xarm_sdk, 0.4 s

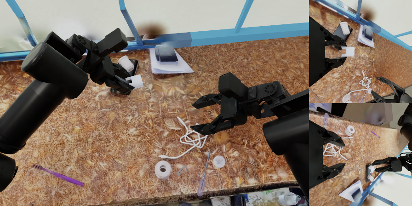R 466 -35 104, -3 68 -74, 100 5 0, 71. L 546 205 96, 27 -46 -85, -87 -49 -1, 43. Camera 165 22 740, 45 11 -89, 23 -97 0
right.set_servo_cartesian([465.7, -35.3, 104.4, 179.7, -42.7, 93.3])
right.set_gripper_position(582)
left.set_servo_cartesian([545.8, 205.5, 95.7, -179.2, -32.0, -60.7])
left.set_gripper_position(356)

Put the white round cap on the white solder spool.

right.set_servo_cartesian([394.1, -120.4, 74.1, 180.0, -35.5, 90.6])
right.set_gripper_position(528)
left.set_servo_cartesian([566.6, 265.8, 70.3, -179.7, -32.1, -43.7])
left.set_gripper_position(0)
